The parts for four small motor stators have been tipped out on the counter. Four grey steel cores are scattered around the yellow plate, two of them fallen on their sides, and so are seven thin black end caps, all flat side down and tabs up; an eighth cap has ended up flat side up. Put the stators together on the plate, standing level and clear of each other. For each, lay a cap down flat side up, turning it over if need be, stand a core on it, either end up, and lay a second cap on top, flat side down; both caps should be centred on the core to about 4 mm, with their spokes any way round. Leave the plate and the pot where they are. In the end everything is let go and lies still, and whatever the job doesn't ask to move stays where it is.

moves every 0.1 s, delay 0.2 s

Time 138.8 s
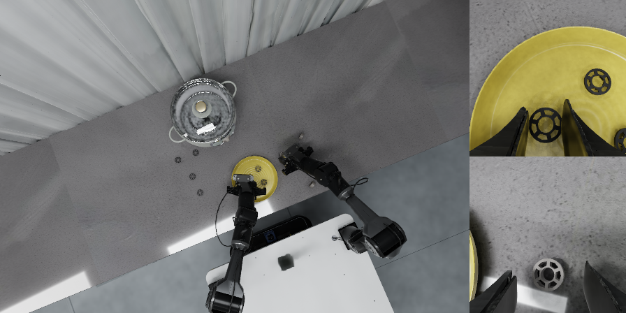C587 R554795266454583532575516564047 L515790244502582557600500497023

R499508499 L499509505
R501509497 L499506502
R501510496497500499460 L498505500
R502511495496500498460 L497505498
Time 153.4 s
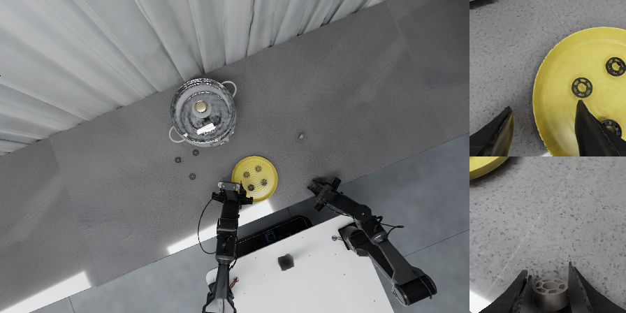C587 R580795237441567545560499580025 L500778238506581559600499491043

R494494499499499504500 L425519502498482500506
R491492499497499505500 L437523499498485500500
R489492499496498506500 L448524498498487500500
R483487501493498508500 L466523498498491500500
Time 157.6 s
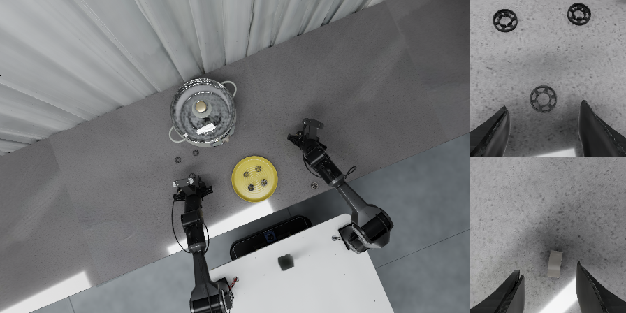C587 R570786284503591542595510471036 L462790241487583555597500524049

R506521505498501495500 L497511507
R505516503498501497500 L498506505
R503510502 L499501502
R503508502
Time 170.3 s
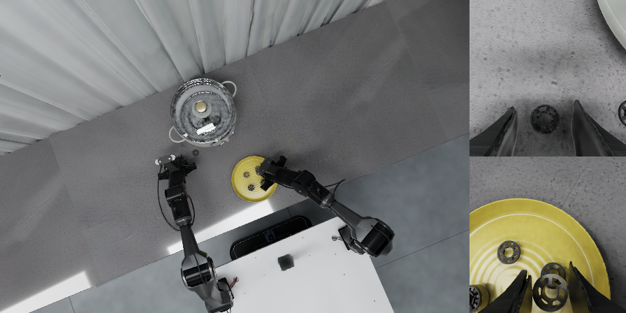C587 R528789252445581521556517581025 L446793261483582554595500531038

R498510502 L501502501
R499505501
R501502499 L502500499
R501501498 L502501498
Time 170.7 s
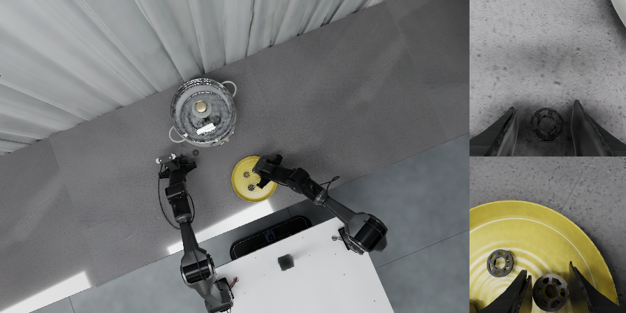C587 R526794253446582521557516581025 L446796262483582554595500531038

R502501498 L502501498
R502501498
R502501498
R502500498
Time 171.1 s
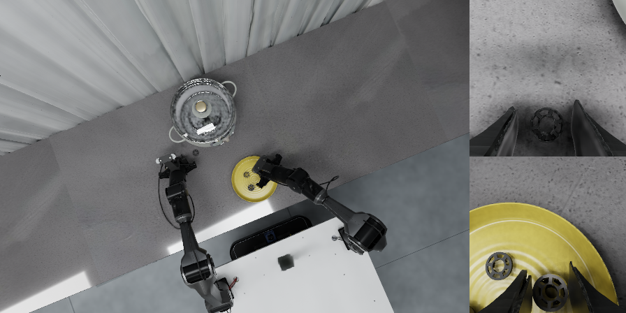C587 R525794254446581521557516581025 L446796261483582554595500531038

R501500498
R501498499
R500498500
R500498500
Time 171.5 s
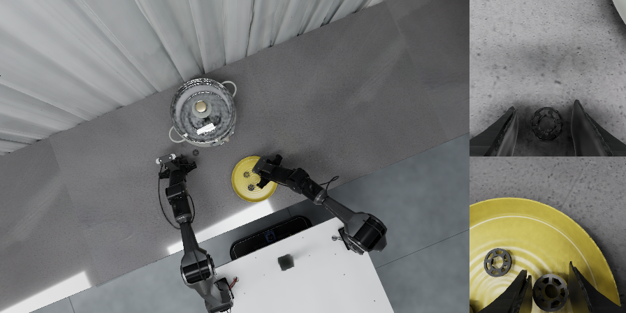C587 R526795253447582521557516581025 L446796261483582554595500531038

R500498500
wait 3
R500500500500500499514 L500503500499500499500
R500500500500500499513 L500507499
R500500500500500500511 L500508499498500499461
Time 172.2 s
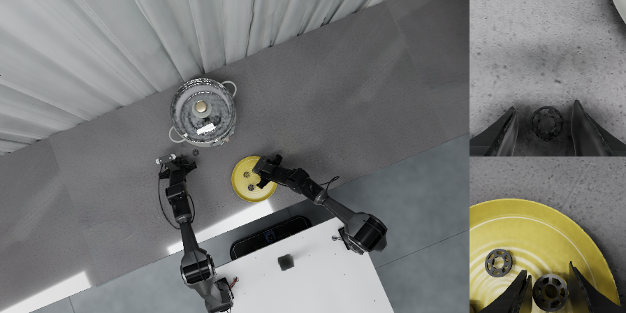C587 R526794253446582521557516581026 L446796261483582554595500531038

L500509500498500499461
R501487500501500501500 L500507500498500500475
R501475500502500502500 L500505500498500500477
R509468500502501502500 L500503500499500500477
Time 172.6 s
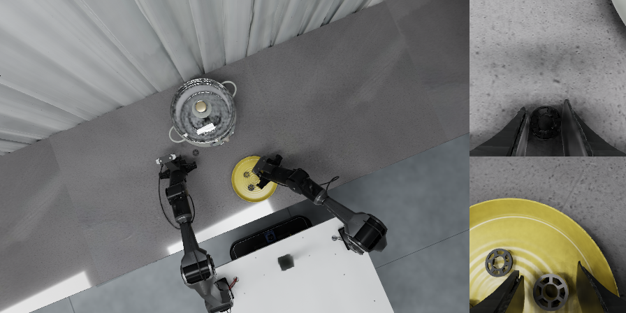C587 R526794253446582521556516581037 L446796261483582554595499531023

R516467500 L499501500499500500477
R533470499500504500506 L499483500502500501490
R548473500500506499506 L501466500504501502490
R566481495499509498505 L509459500504502502490
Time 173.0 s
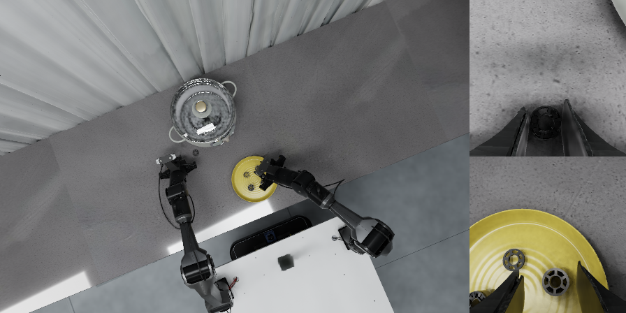C587 R528784252444580523556516581038 L446796261483583554595499531023

R578488489498510497500 L516457502504504502490
R583501481498510497500 L533463503503507502490
R584511475498510497500 L549470504502510501490
R577524469497510497500 L567475501502514501490
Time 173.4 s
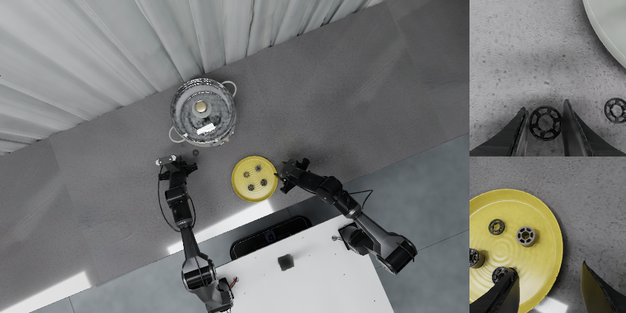C587 R549774250447579529564515576044 L449787260484582556596499529023

R570534465495510498500 L577479498502516501490
R555539468494508498500 L584486492501517501490
R542541473494507498500 L586490488501518501490
R525536482494504498500 L585496483500518501490
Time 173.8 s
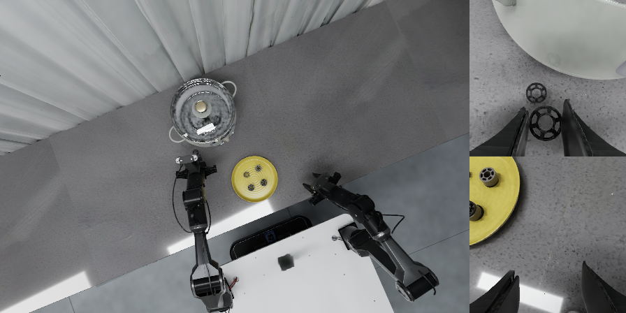C587 R575777239451579536572514568044 L471779260493581559599498514023

R515531490494503499500 L584499480500519501490
R506522497495502499500 L579505477500518501490
R502516500496502499500 L575509475500518501490
R500513501495502499500 L562514477500515501490
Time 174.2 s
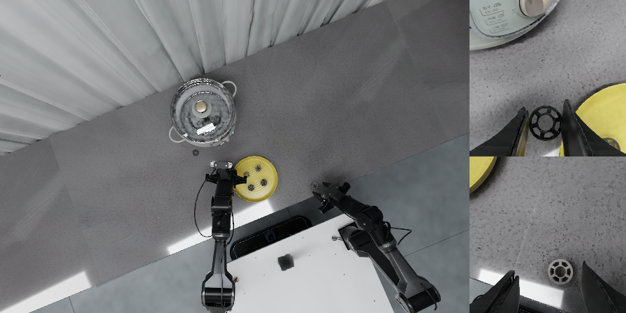C587 R584785232453580536574514565044 L500778253506582557600498492023

R500513501495502499500 L551516480500513501490
R500513501494501499500 L534516488501509501490
R500513501494501499500 L522515494501506501490
R500512501495501499500 L511509500501503501490
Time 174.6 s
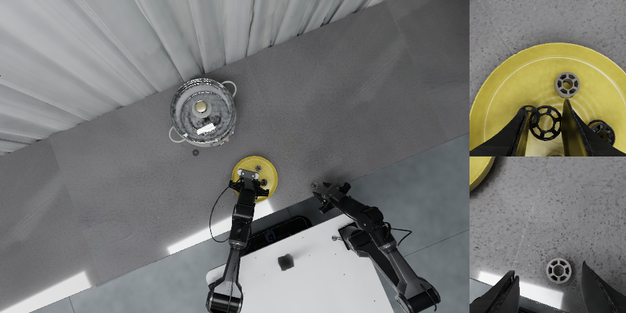C587 R585785233453580537575514565044 L521782244515583553597498476023

R500509500496501499500 L505505503
R500505500 L502503504
L501503505
L501503505
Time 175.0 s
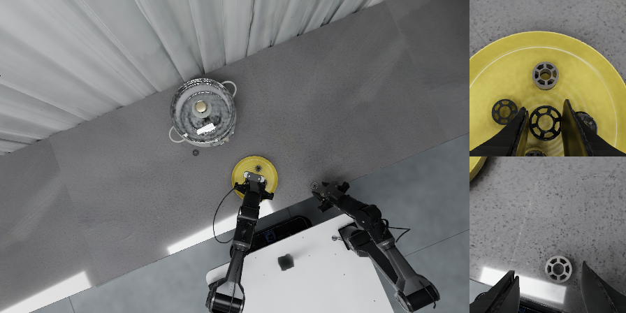C587 R584788233454582534575516564044 L524784242517584552596498473023

L501502505
L501503504
L501503503
L501503502
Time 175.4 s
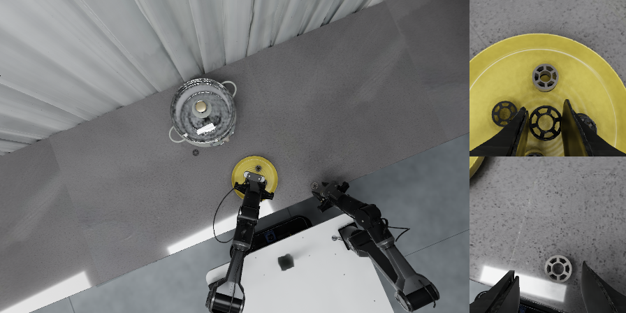C587 R584788233454582534575516564044 L524784243517583553596498473023

L500502501
hold
hold
hold
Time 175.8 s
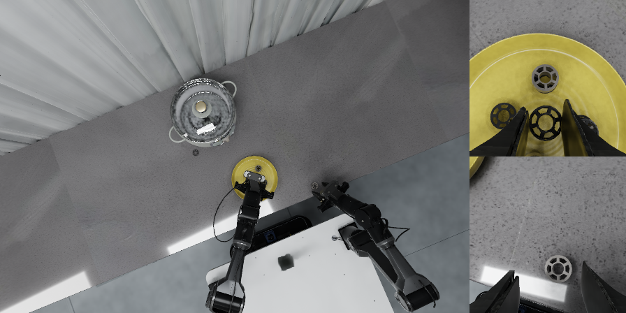C587 R584788233454582534576516563044 L525785243517583553596499472023

R498501504 L501499504
R497502508 L502499507
R496509511 L504500513
R495513512 L505501517
R496516510 L506504519
